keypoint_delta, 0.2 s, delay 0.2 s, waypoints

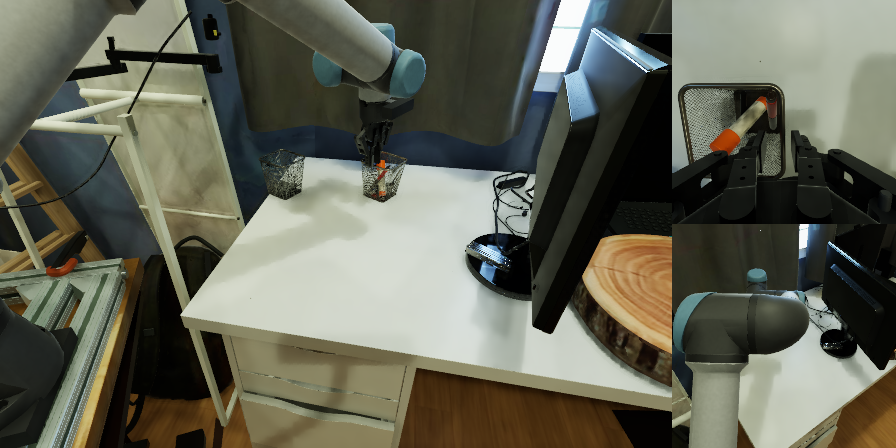R 100 355 839, 4 100 5, -66 7 -75, 24. Camera 480, 0 56 83, 100 -1 0

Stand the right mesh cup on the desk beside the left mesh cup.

R502521499500500500500500501
